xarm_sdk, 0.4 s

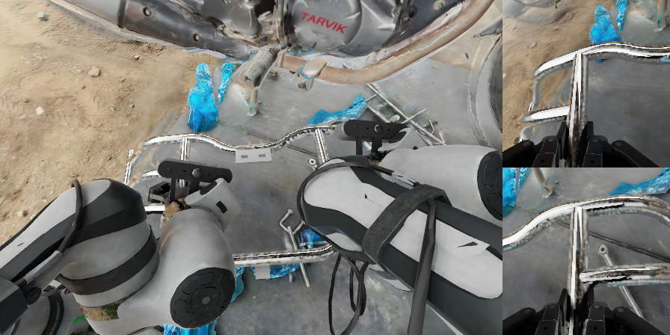R 366 -169 163, 44 26 -86, 19 -96 -19, 24. L 299 152 159, 63 39 -67, 17 -91 -37, 25. Camera 76 -34 697, 47 6 -88, 13 -99 0
right.set_servo_cartesian([365.7, -168.8, 163.4, -167.2, -28.6, 5.1])
right.set_gripper_position(232)
left.set_servo_cartesian([298.7, 151.5, 158.5, -151.1, -40.1, -9.1])
left.set_gripper_position(238)

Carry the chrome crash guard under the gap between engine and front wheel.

right.set_servo_cartesian([416.8, -230.6, 193.7, -167.5, -32.7, 6.8])
right.set_gripper_position(0)
left.set_servo_cartesian([349.8, 87.2, 189.2, -147.5, -46.1, -10.0])
left.set_gripper_position(0)
